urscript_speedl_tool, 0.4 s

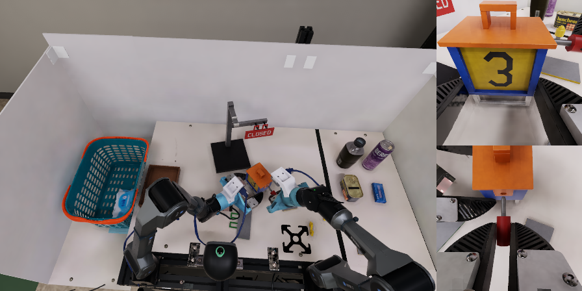R 219 858 373, -25 89 39, 83 -1 55, 16. L 142 908 437, 78 32 54, 57 0 -82, 80. Camera 952, 1 82 57, 100 -1 0

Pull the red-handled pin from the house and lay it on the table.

speedl(in_tool([-0.109, -0.048, 0.008, 0.01, -0.17, 0.06]), a=5) # right
rq_move(255) # right
speedl(in_tool([0.000, 0.000, 0.000, 0.00, 0.00, 0.00]), a=5) # left
rq_move(152) # left
